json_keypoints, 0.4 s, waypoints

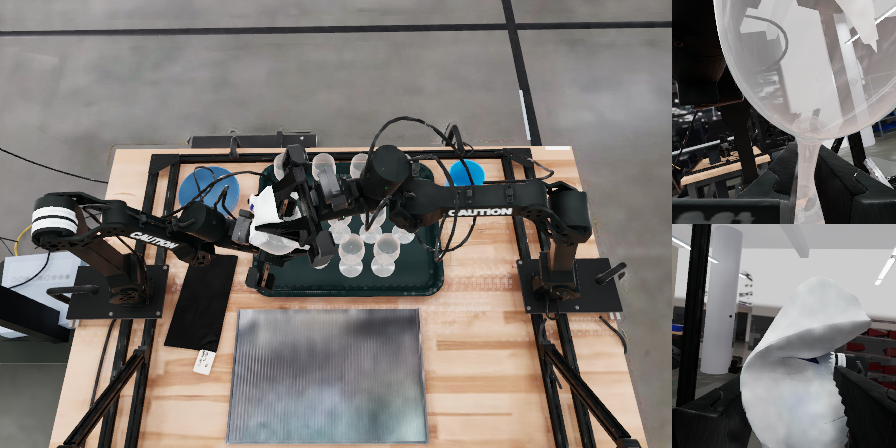R -11 120 457, -30 92 26, 95 28 11, 38. L -5 62 310, -32 -88 34, -94 25 -22, 8. Camera -302 4 1047, 42 1 -91, -1 -100 -1
{"right": {"points": [25.2, 10.2, 425.8, -38.9, 111.9, 453.8, 16.6, 128.4, 460.5]}, "left": {"points": [32.8, 168.3, 269.3, -18.3, 65.6, 307.1, 7.9, 58.6, 313.3]}}

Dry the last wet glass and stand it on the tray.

{"right": {"points": [25.2, 10.1, 426.0, -37.4, 112.4, 454.1, 15.1, 127.9, 460.4]}, "left": {"points": [-2.4, 173.6, 265.7, -13.6, 62.5, 310.9, 6.4, 62.3, 310.9]}}
